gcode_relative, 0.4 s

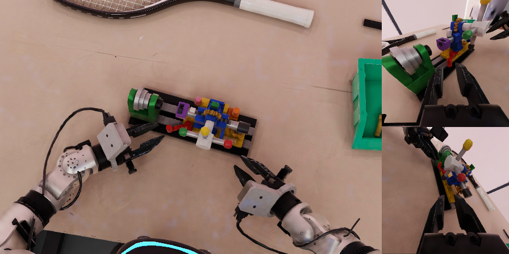R 273 -73 73, 56 75 -34, 77 -32 56, 19. L 304 99 55, 63 -76 -16, -77 -64 0, 23. Camera 81 -19 936, 27 6 -96, 22 -98 0

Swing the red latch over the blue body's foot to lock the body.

T1 G91 G1 X-9.0 Y13.0 Z0.3 A12.2 B9.0 C-0.5 S19.8
T2 G91 G1 X0.1 Y-0.3 Z0.3 A0.0 B0.0 C0.0 S22.8
